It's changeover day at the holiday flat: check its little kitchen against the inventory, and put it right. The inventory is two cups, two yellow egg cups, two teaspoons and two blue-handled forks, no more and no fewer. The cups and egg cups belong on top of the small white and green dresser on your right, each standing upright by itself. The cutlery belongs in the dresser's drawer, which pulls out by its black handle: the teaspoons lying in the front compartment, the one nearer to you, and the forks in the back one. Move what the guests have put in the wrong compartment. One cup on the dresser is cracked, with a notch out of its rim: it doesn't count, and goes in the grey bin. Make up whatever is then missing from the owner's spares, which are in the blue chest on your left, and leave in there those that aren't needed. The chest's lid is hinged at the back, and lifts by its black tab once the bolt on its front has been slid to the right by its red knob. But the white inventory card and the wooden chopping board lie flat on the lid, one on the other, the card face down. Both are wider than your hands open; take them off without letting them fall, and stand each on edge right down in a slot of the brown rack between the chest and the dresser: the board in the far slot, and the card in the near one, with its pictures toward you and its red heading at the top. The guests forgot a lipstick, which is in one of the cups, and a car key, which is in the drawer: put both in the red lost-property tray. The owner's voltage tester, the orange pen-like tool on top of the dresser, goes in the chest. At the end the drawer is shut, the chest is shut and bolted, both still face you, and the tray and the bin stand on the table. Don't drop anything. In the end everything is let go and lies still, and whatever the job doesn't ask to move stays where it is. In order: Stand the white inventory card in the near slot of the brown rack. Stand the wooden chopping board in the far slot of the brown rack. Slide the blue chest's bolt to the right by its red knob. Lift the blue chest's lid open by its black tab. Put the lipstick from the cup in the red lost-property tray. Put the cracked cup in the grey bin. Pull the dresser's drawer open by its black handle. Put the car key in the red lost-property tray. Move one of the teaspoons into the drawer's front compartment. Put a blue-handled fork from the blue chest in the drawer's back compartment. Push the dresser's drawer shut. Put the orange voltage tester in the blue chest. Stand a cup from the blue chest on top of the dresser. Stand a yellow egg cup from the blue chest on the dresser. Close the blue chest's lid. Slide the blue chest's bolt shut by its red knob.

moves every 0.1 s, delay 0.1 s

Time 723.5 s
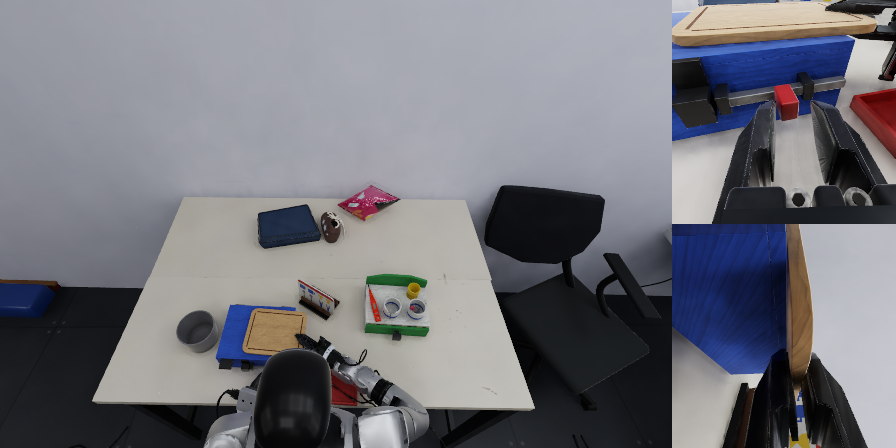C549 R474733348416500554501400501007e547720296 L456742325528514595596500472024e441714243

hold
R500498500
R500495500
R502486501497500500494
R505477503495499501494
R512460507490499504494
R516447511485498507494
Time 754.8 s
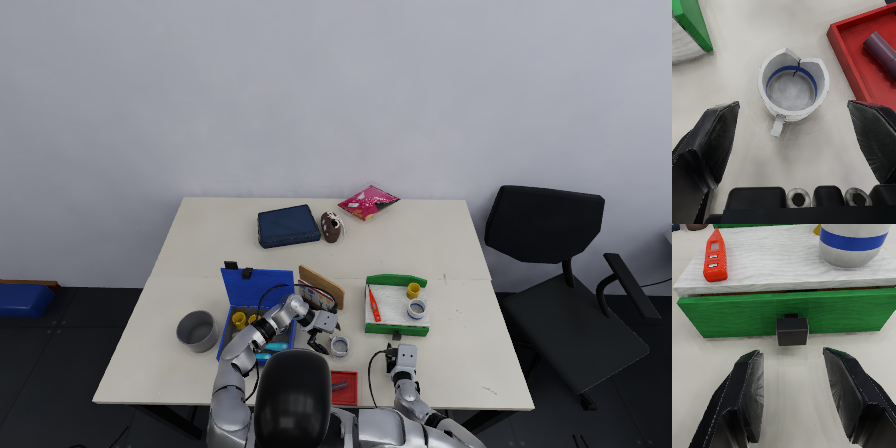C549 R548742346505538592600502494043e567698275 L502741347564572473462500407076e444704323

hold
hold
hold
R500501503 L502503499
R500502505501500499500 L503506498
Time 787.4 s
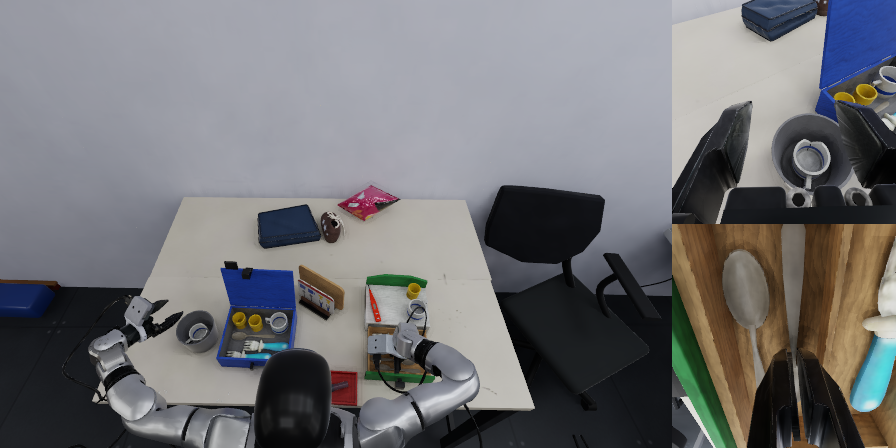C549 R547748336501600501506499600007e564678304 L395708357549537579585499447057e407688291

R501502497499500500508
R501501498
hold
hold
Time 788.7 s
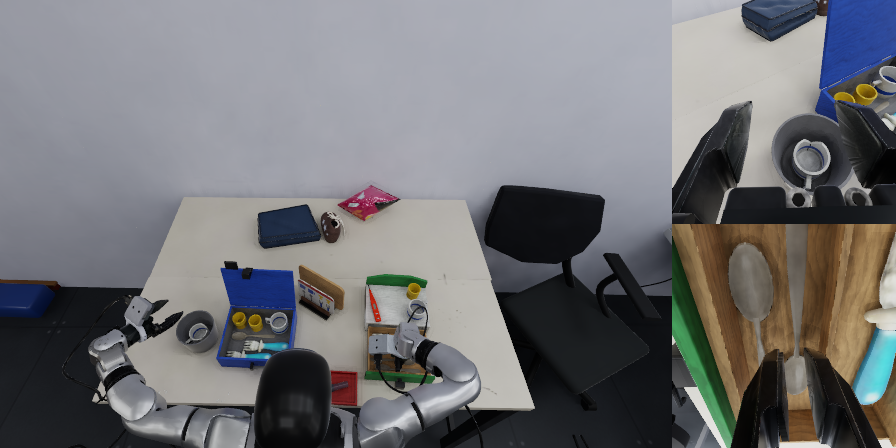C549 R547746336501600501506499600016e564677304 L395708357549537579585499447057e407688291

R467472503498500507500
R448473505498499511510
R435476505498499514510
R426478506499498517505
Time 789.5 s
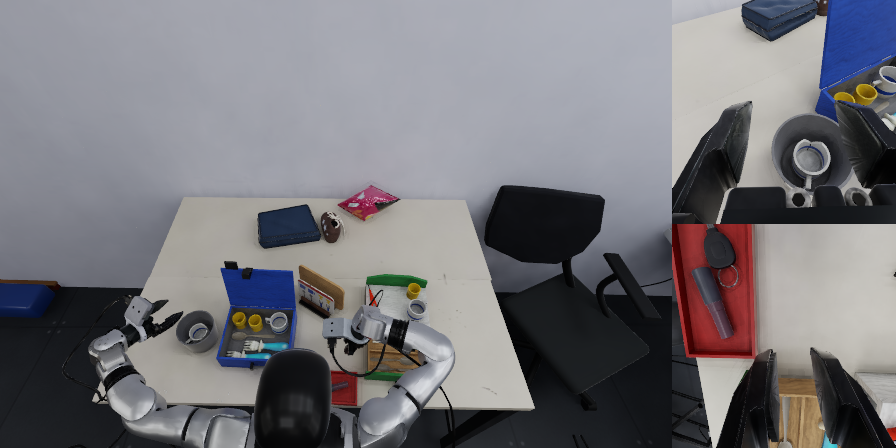C549 R506731339470595499500501600025e553679318 L395708357549537579585499447057e407688291

R422481513508498520500
R425490514505500515500
R428500514501502510500
R435513515496504503500
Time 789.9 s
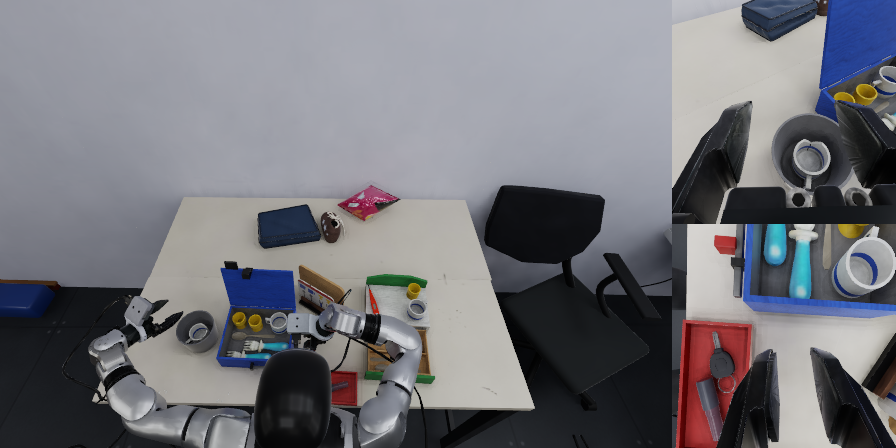C549 R481727341451587502496496600025e540687326 L395708357549537579585499447057e407688291

R442523517494505498500
R457528516493506494500
R468528514493506492500
R483520512496505494500
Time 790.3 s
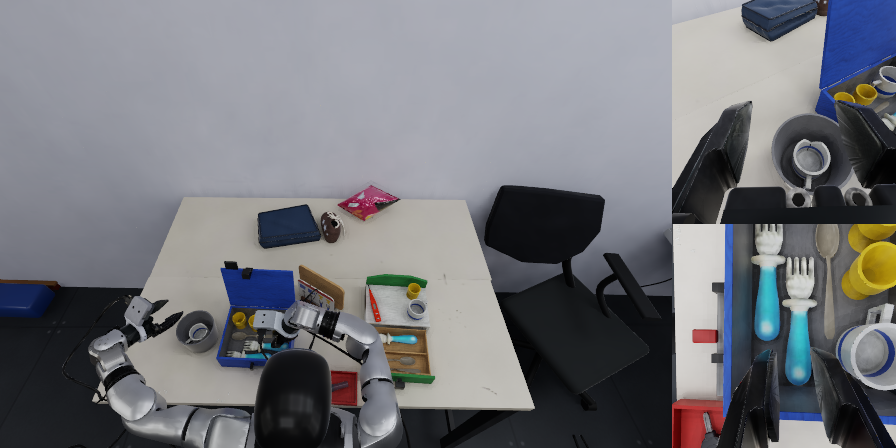C549 R457736344452587494501507600025e516690328 L395708357549537579585499447057e407688291

R491513509499503496500
R498505507
R497500502
R498497501
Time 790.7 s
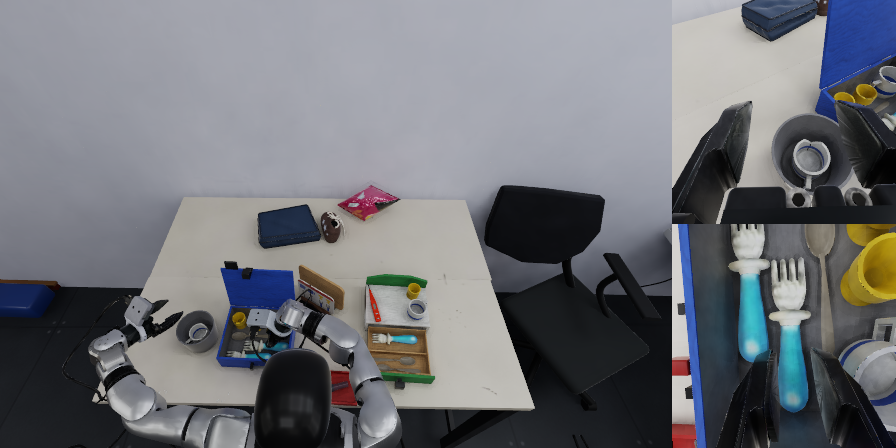C549 R454741347455589493506511599025e507690325 L395708357549537579585499447057e407688291

R497497500
R497497499
R497497500502498500500
R497497499
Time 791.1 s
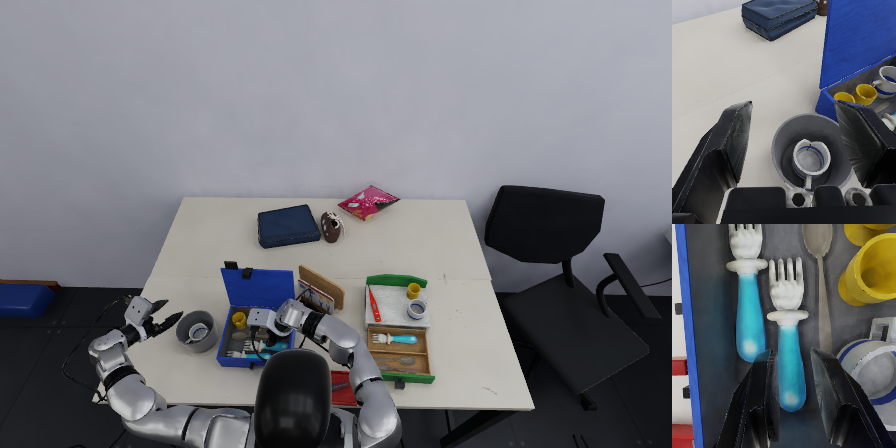C549 R454741347455589493505510599025e507690325 L395708357549537579585499447057e407688291

R498498500
hold
hold
hold
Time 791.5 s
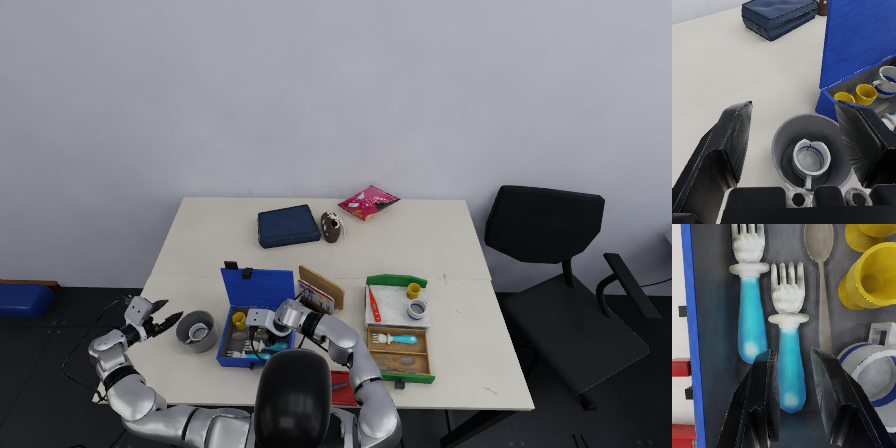C549 R453740347455589494504509599025e506690325 L395708357549537579585499447057e407688291

hold
R500503500
R499506499
R498514499
R497521498
R497521500
R497518501
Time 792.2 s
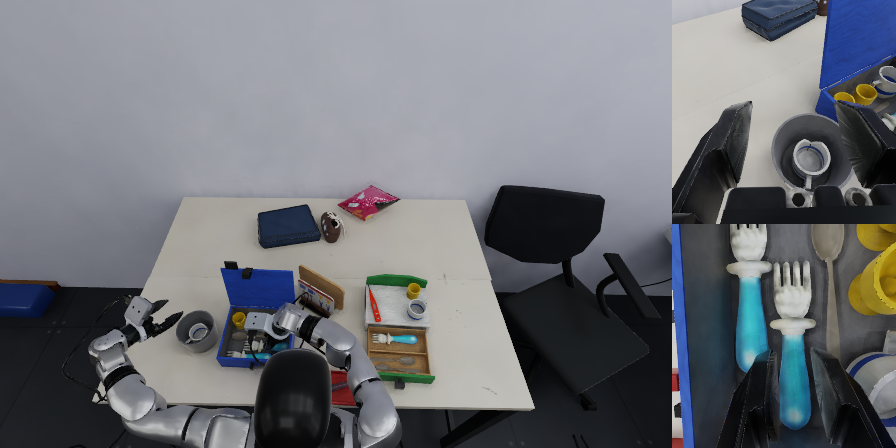C549 R452745346455589494504509600025e505691324 L395708357549537579585499447057e407688291

R499512502
R501509501
R502505501
R502504499
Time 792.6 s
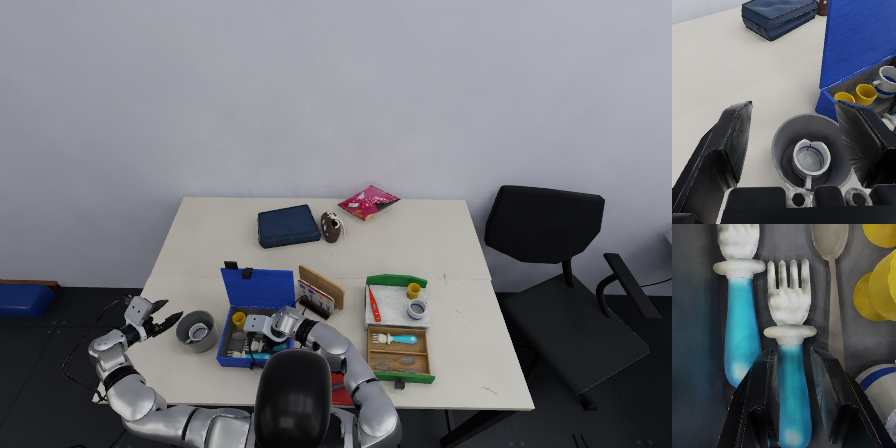C549 R451748346455589495504508600025e502693322 L395708357549537579585499447057e407688291

R502503498
R502503499
R502503499499500500482
R503503500499500500482
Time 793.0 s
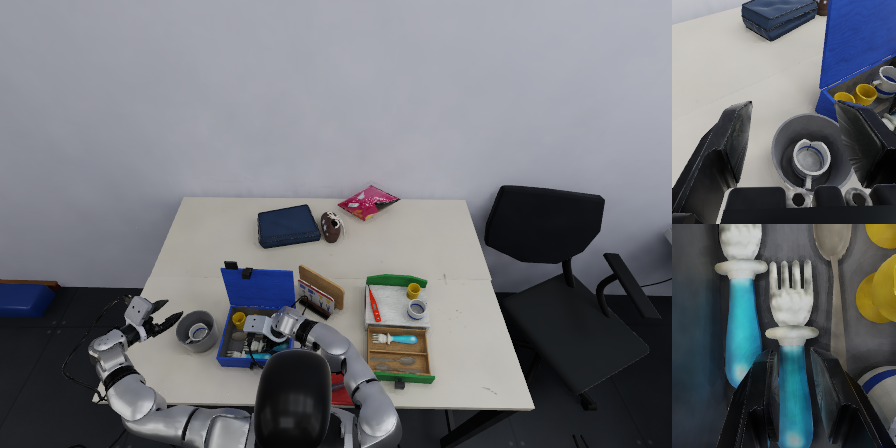C549 R451748346455589494504508600022e502693322 L395708357549537579585499447057e407688291

R501502499499500500490
R501502499500500499490
R501502500500500499490
R501502499
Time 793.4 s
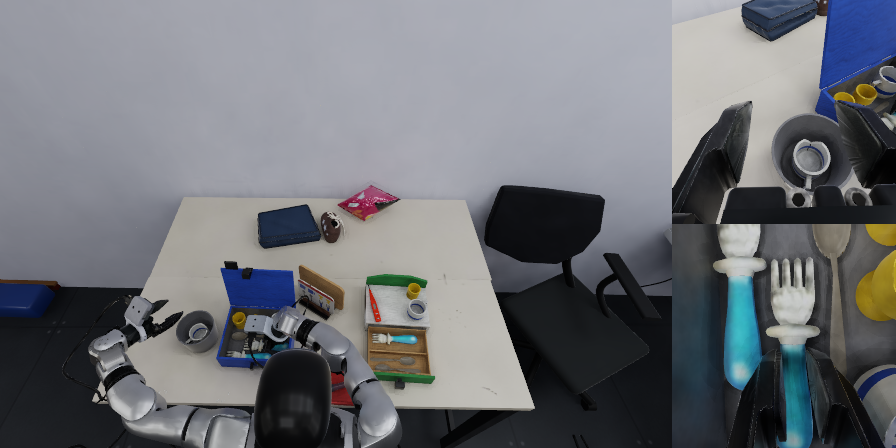C549 R451748346454589494504509600018e502693322 L395708357549537579585499447057e407688291

hold
hold
hold
hold
R501501499
hold
R501501499
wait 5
R501500499
R501498499
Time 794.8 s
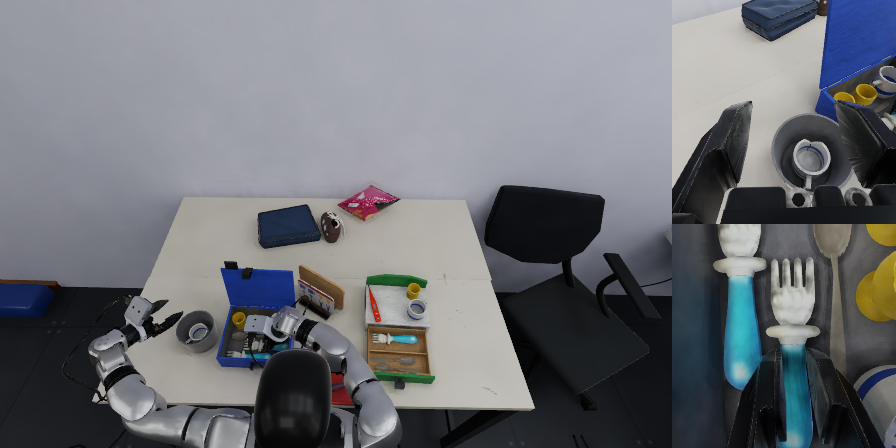C549 R451748346455589494503508600018e502693322 L395708357549537579585499447057e407688291

R500494499
R500489500
R499480501
R497472501
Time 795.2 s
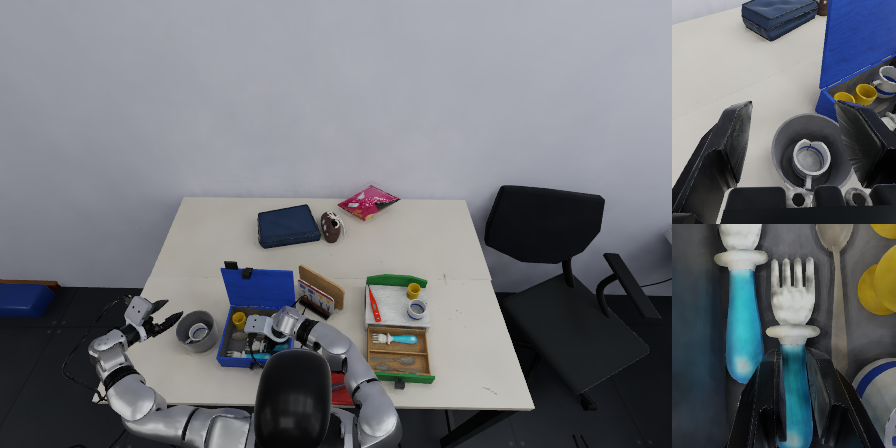C549 R452747346457590494504508600018e503692323 L395708357549537579585499447057e407688291

R496465501
R494462499500501501490
R490462499501503500490
R487464498501504499490
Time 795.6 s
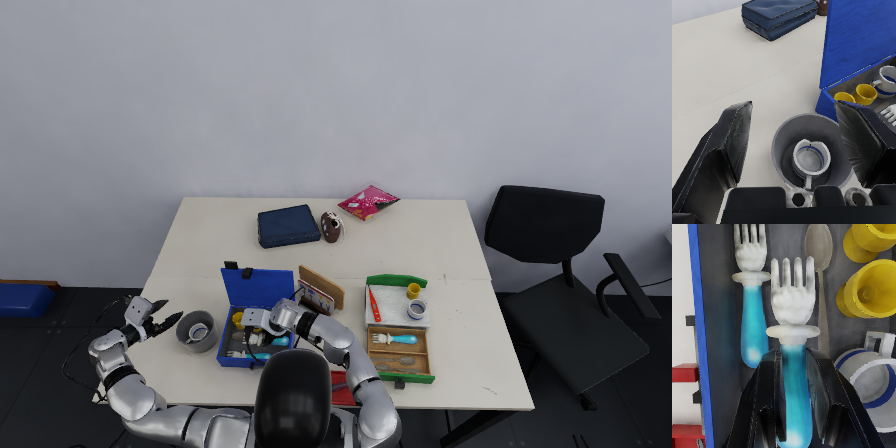C549 R451737346458591496504507600018e504687324 L395708357549537579585499447057e407688291

R496467503503505499490
R506469508505505500490
R526468514508504504490
R538464517510501507490
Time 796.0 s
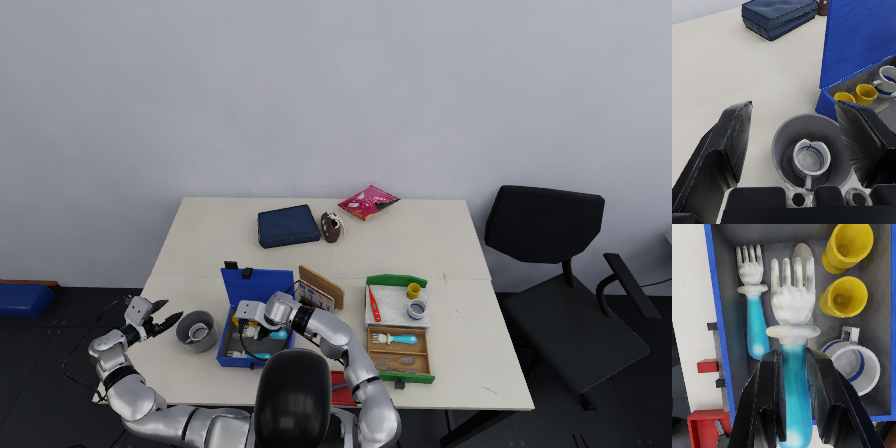C549 R453727348460592502510502599018e505681325 L395708357549537579585499447057e407688291

R549465515511498509490
R551465511510496510490
R555469509509496510490
R557470509509495511490
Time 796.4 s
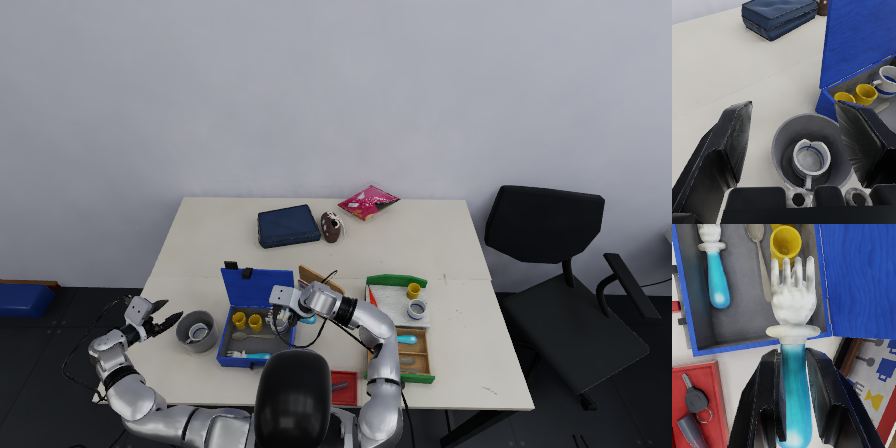C549 R475718357455588515515491598018e528679328 L395708357549537579585499447057e407688291

R557474507508495510490
R557475507508494510490
R557482504507495507490
R558489501506496505490
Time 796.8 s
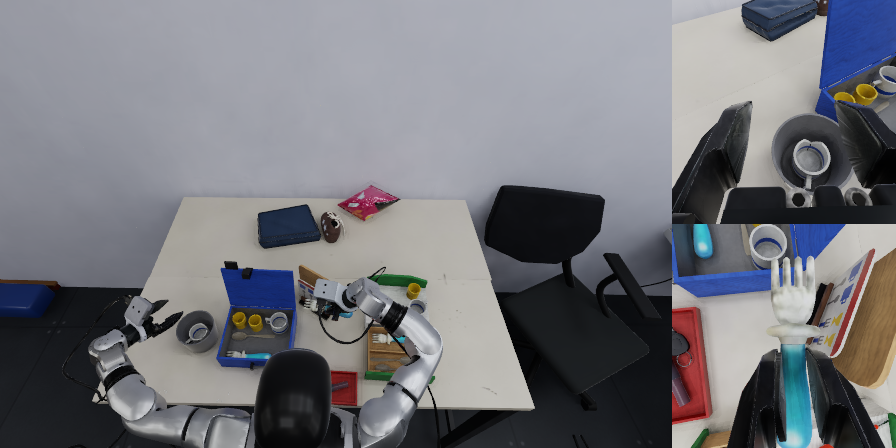C549 R500713359448584519516488598018e551677320 L395708357549537579585499447057e407688291

R556500493503496501490
R556508489502497499490
R556517485499498497490
R556523483498498495490
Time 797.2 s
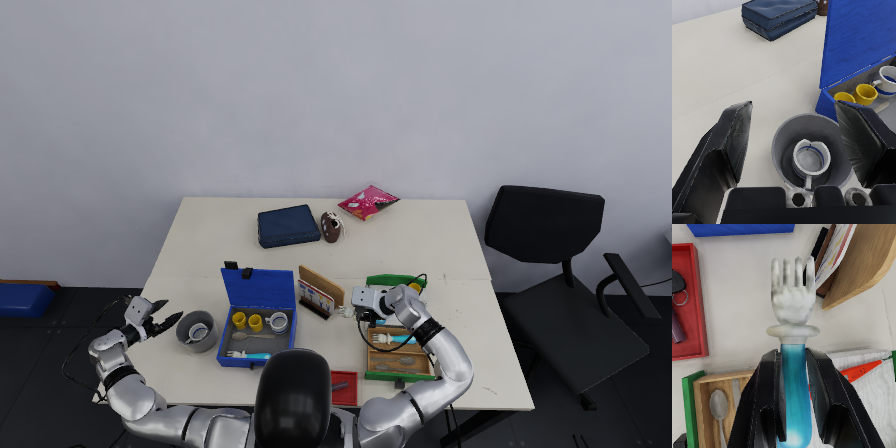C549 R522717354449584516515490598018e563677307 L395708357549537579585499447057e407688291

R549527486498498495490
R544530488499499495490
R532528494500499497490
R525524498501500497490
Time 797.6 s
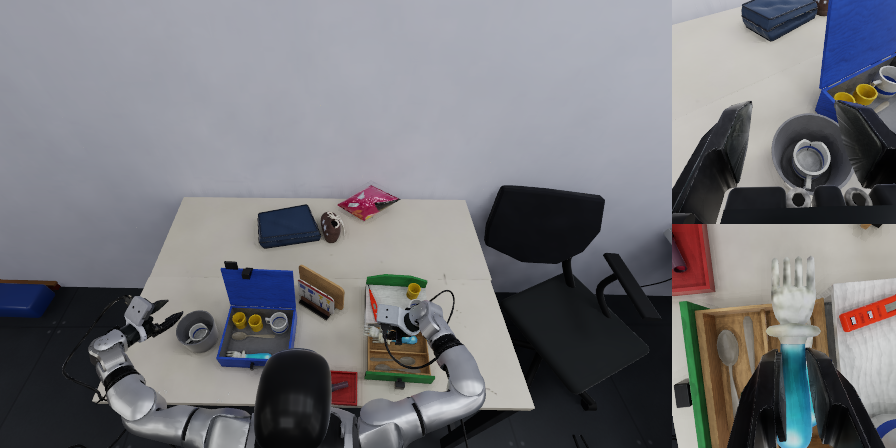C549 R538729348454588510513496599018e566678300 L395708357549537579585499447057e407688291

R513515504503500499490
R506509505504500500490
R502501506504500501490
R501496505503500501490
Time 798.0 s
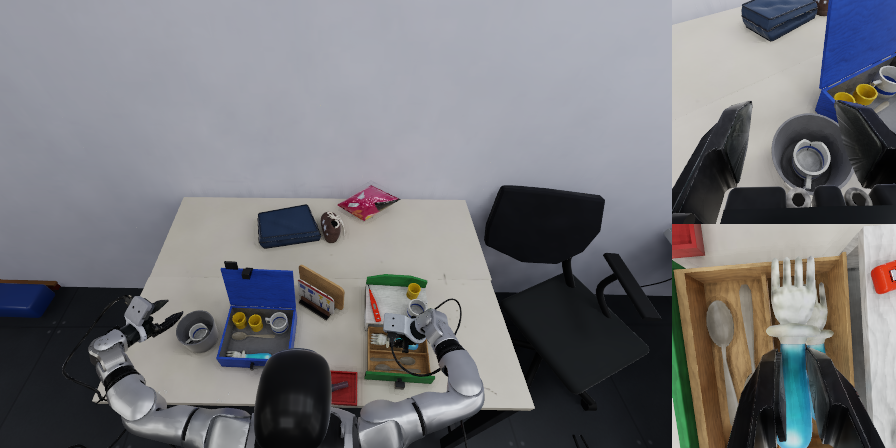C549 R544738346457590508513497599018e567681299 L395708357549537579585499447057e407688291

R501494505
R501494505
R501494506503501500490
R500494506503501500490
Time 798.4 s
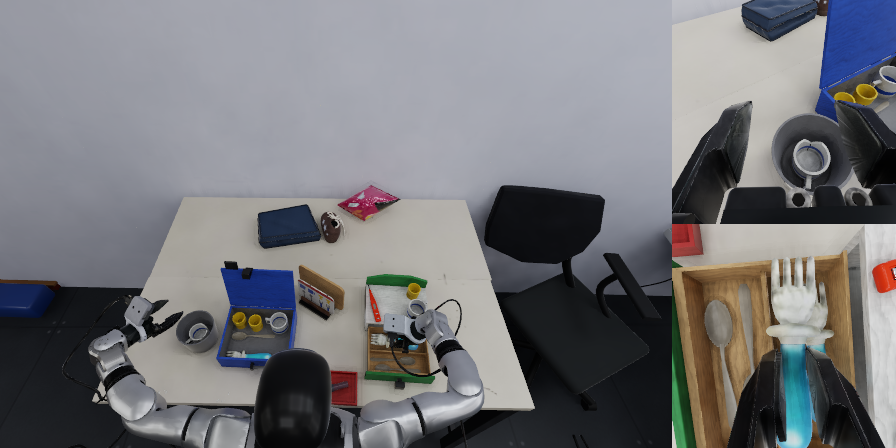C549 R544738346456590509513497599018e567682299 L395708357549537579585499447057e407688291

R500494505e501503498
R501495504e501504498
R500497503
R499498502
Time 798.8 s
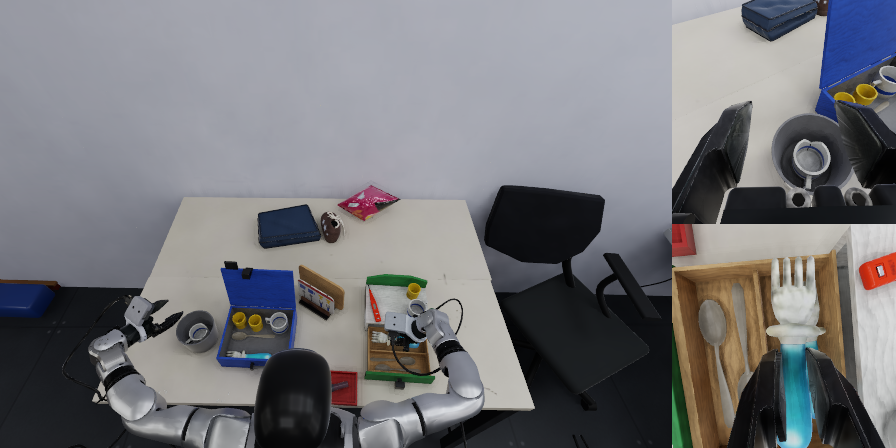C549 R545737347457590511514495599018e567682299 L395708357549537579585499447057e407688291

hold
hold
hold
hold
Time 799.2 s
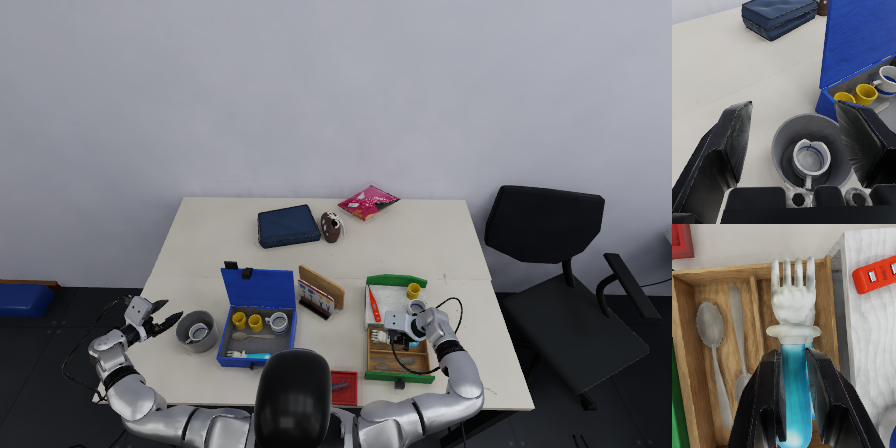C549 R544737348457589512514494599018e567682299 L395708357549537579585499447057e407688291

hold
hold
hold
R500503498
R500505498500499500490
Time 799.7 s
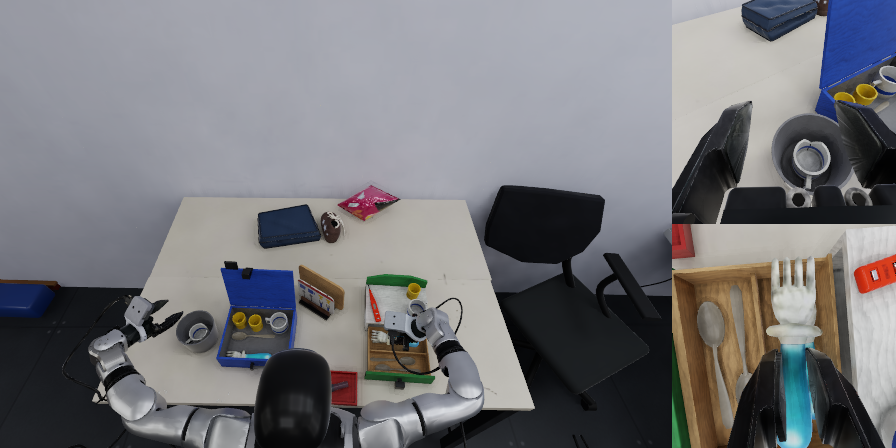C549 R544737347457589511514494599018e567683299 L395708357549537579585499447057e407688291

R500510498
R500513498500498499490
R501515498
R501513500
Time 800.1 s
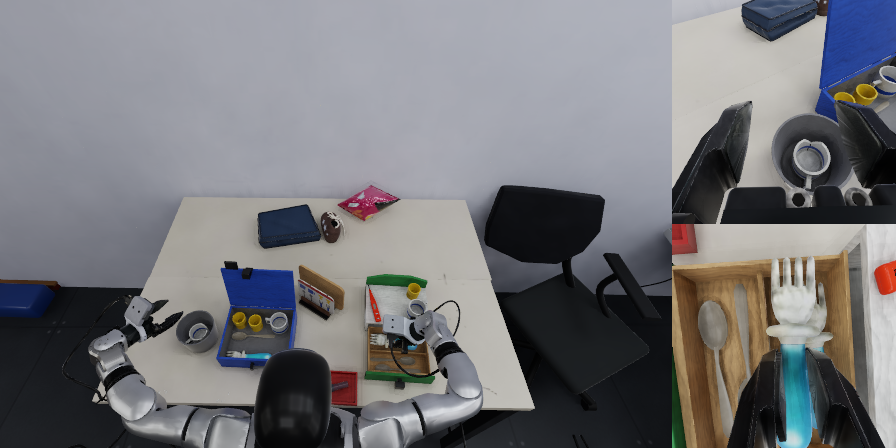C549 R543740346456589510512495599018e567684299 L395708357549537579585499447057e407688291

R502509500
R502506500
R501504500
R501502500
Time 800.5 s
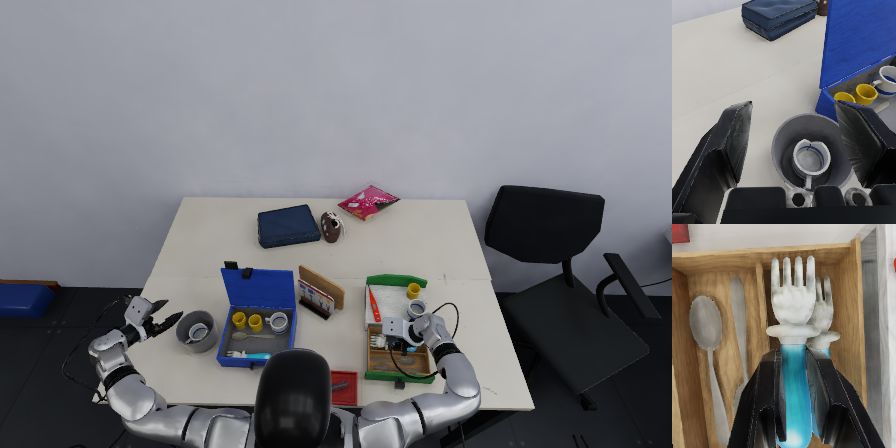C549 R544743346457590510512495599018e566686300 L395708357549537579585499447057e407688291

R501501500500500500514
R501501499500500500506
R502501499
hold
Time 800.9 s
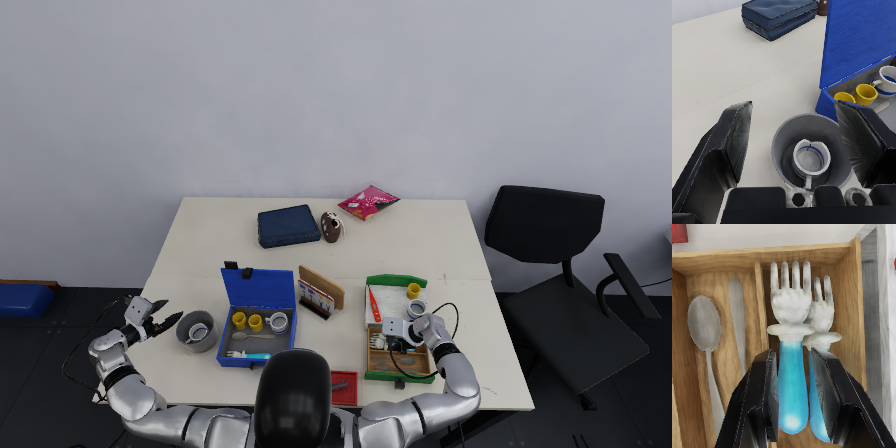C549 R544744346457590510512495599025e566686300 L395708357549537579585499447057e407688291

hold
hold
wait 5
R502496500
R503493500
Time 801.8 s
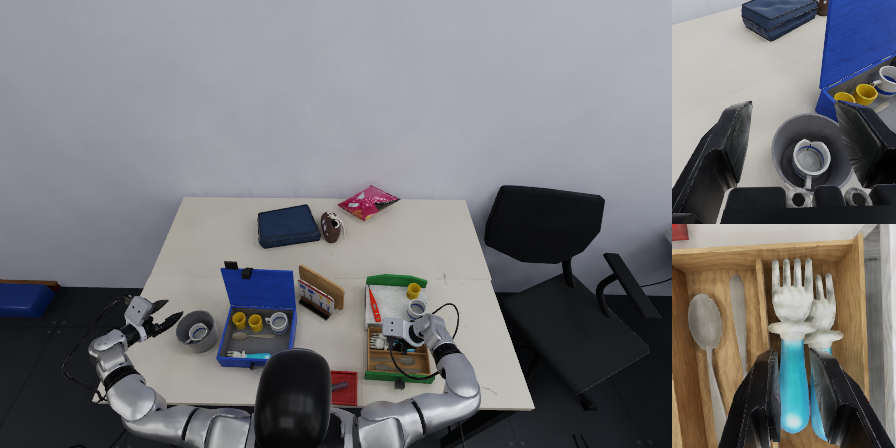C549 R544744346457590510512495599024e566686300 L395708357549537579585499447057e407688291

R507483498
R509473498501499502500
R505466497505497508500
R499464495507494514500
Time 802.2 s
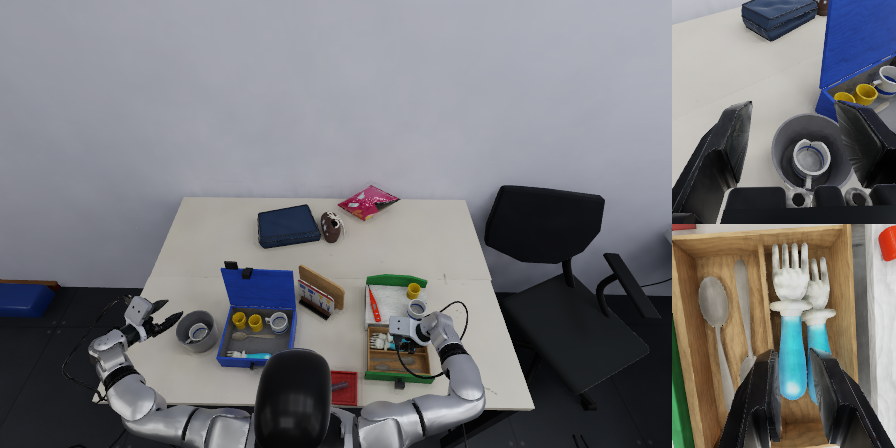C549 R548738345458590510512494599024e567682297 L395708357549537579585499447057e407688291

R489468491512489524477
R481472489517486532477
R477478482520487538490
R478479478521490540500
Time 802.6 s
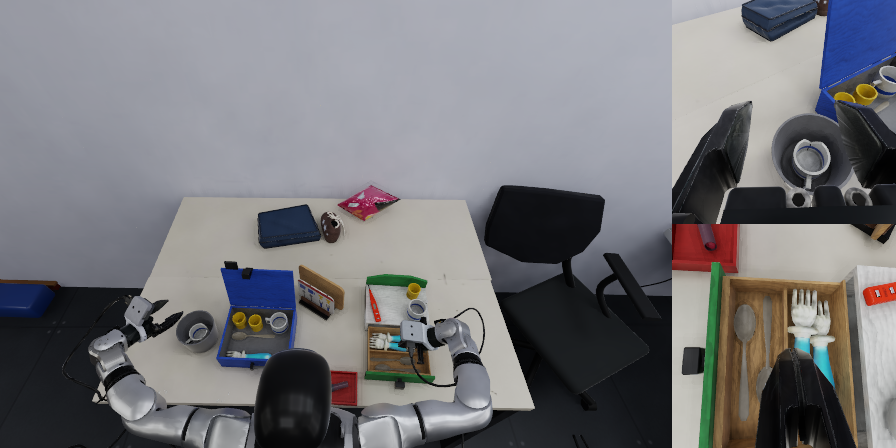C549 R545730340433573513503485599000e569681292 L395708357549537579585499447057e407688291

R488487469516503536500
R501494463512514531500
R514502462504528522500
R522506466499536517500
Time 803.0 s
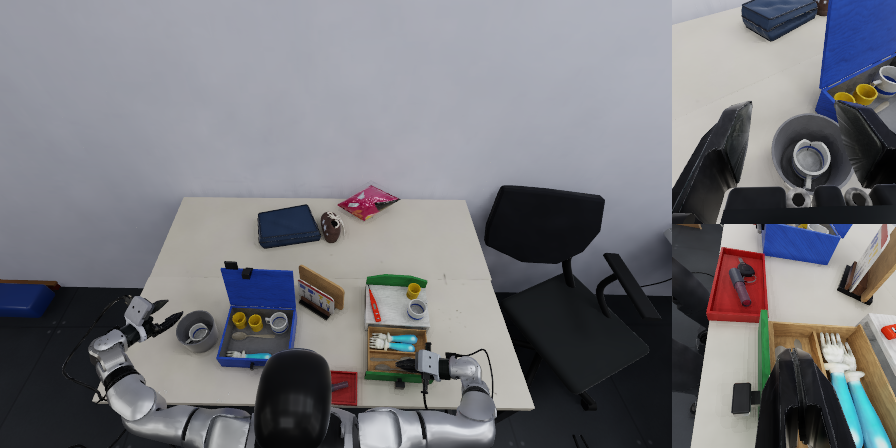C549 R543729327412543522513477596000e570686285 L395708357549537579585499447057e407688291

R525512471491540511500
R525516479488542509500
R519523489486534507500e498502480
R515529499487528506500e497510485
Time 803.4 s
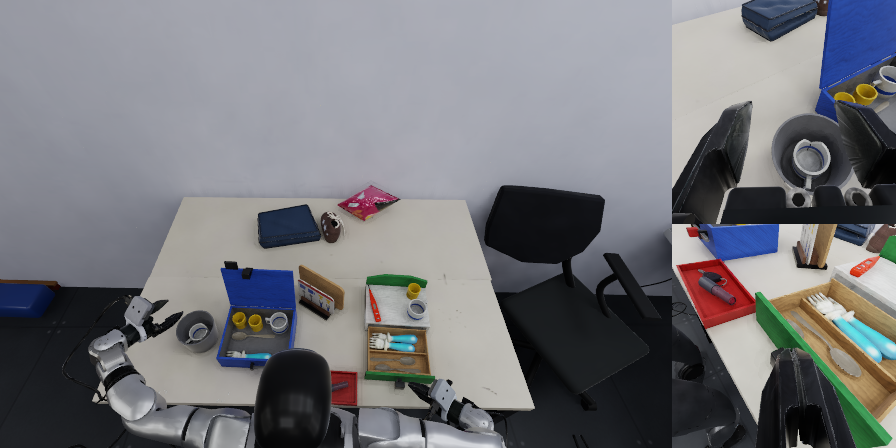C549 R551733316429533562562490577000e570685275 L395708357549537579585499447057e407688291

R509530511490517504500
R505528517493509502500
R504521522495504501500
R504516524495502500500
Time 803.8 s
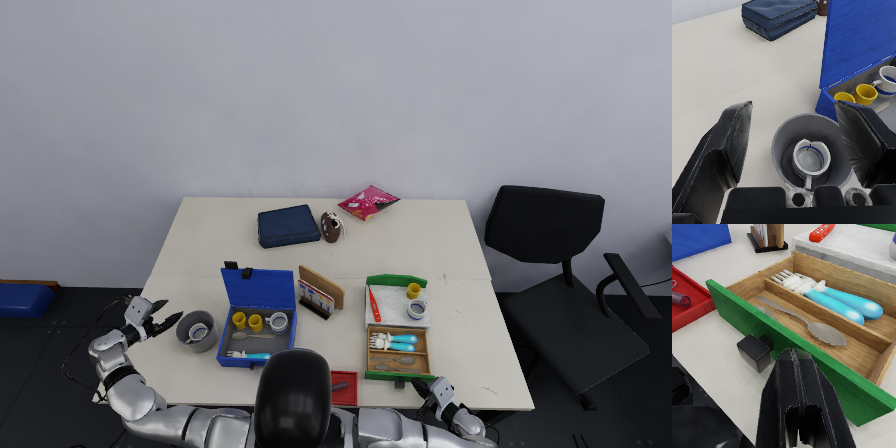C549 R554741322440534573577498564000e569690273 L395708357549537579585499447057e407688291

R504510530496502500500
R504508534496501500500
R504507536496501500500
R504506538496501500500
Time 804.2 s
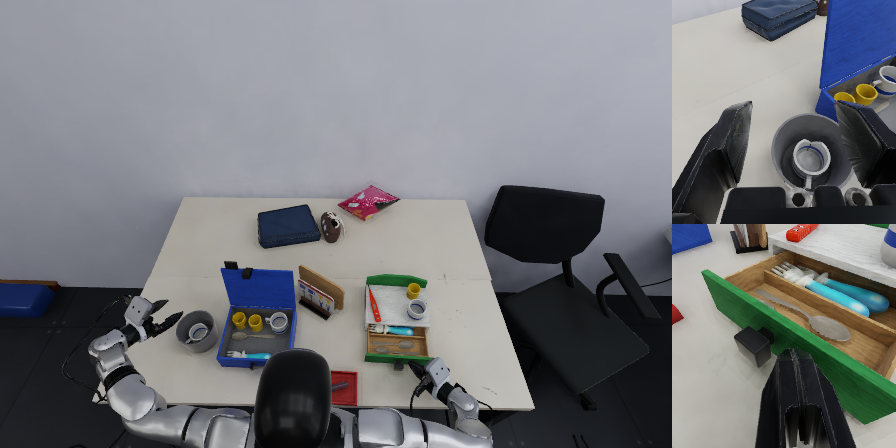C549 R555743335440534573577498564000e569694279 L395708357549537579585499447057e407688291

R504506536496502500500
R504506534497502500500
R504506527497501500500
R504506521497501500500
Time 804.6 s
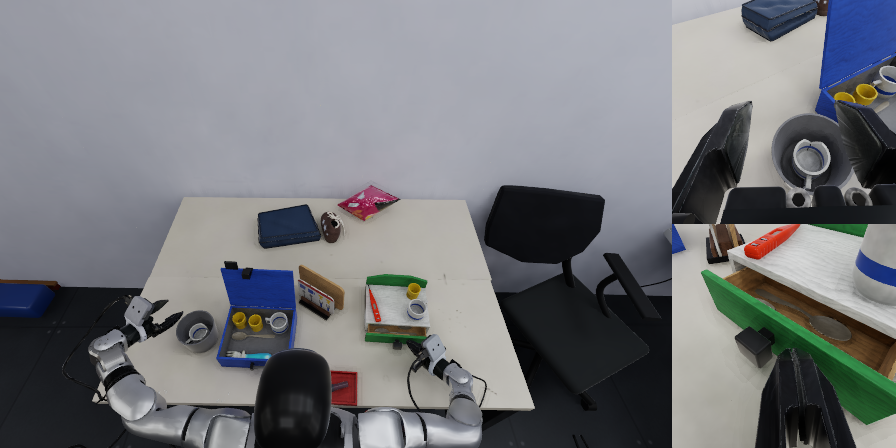C549 R555743350441535573577499563000e567699286 L395708357549537579585499447057e407688291

R504505513497501500500
R503505509
R502504505
R501503503
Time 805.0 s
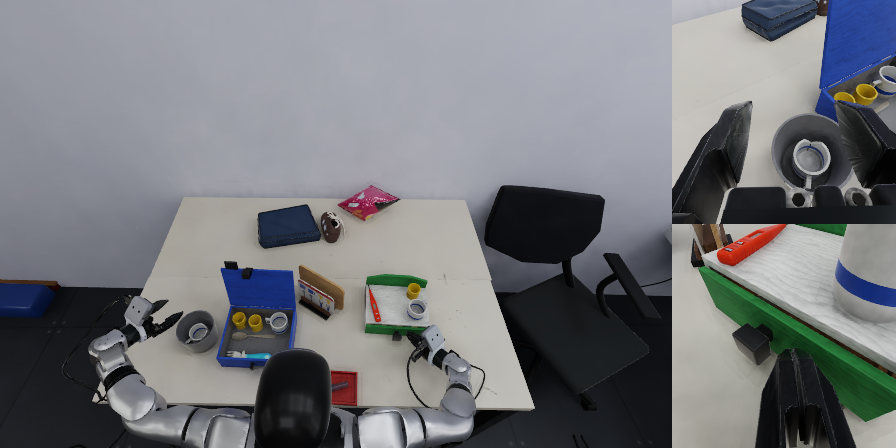C549 R556744355441536572577500564000e565701291 L395708357549537579585499447057e407688291

R501502503
R500501503
R500501503
R500501503
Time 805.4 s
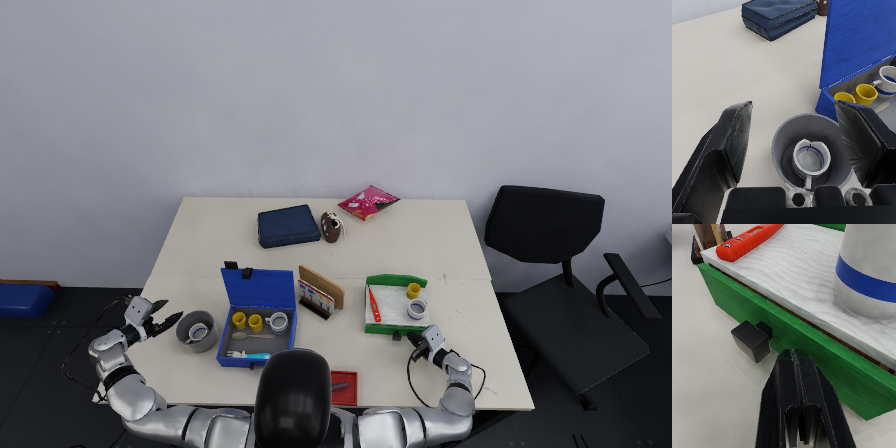C549 R556744355440537571577500564000e565702292 L395708357549537579585499447057e407688291

R500501502
R500500502
R500500502
hold
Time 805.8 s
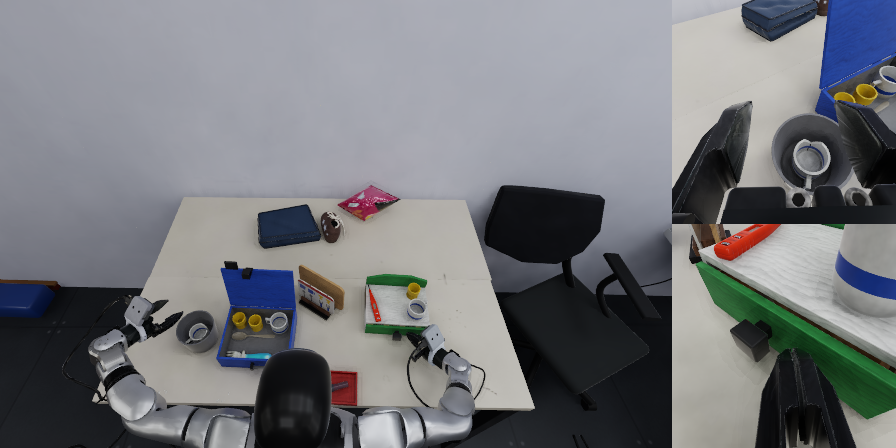C549 R556744355441537572577501563000e565702292 L395708357549537579585499447057e407688291

hold
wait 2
R500498498
R499497495
R498494489
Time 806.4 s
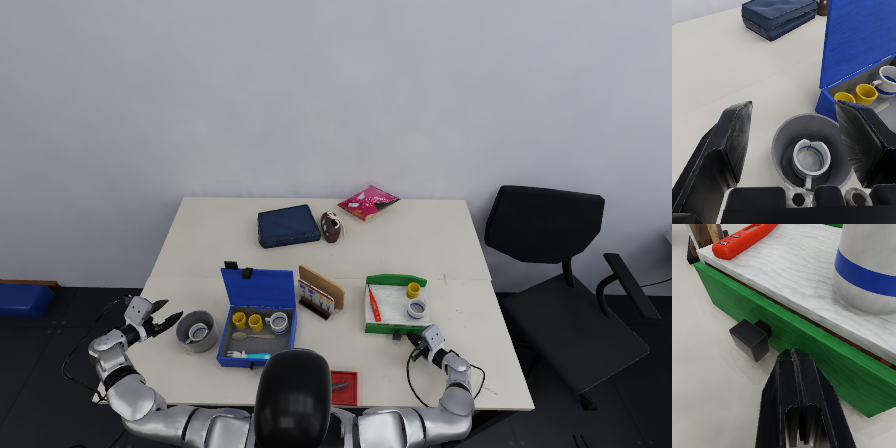C549 R557745355441537572578501563000e565702292 L395708357549537579585499447057e407688291

R497490483
R489480485498496499500
R481471490497495499500
R471464502496496501540
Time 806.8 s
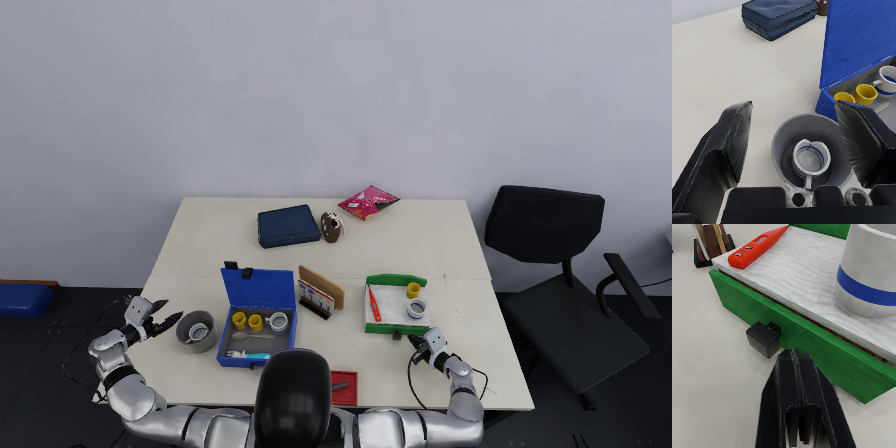C549 R557741352443538573579500561000e568696287 L395708357549537579585499447057e407688291

R463463511495498504540
R459471519495504509530
R458481522495511514510
R462496521492518514500
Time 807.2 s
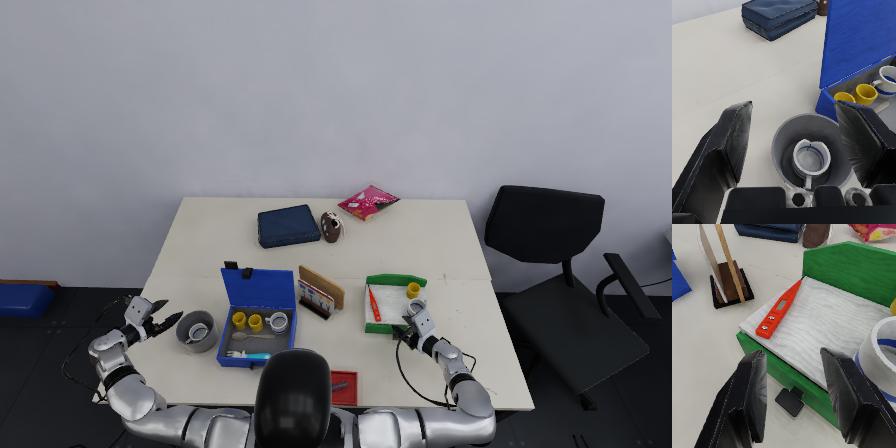C549 R547727357443538573579503561039e570683287 L395708357549537579585499447057e407688291

R466504520489521512500
R475507516482520501500
R482507513476517492500
R489506508470510483500
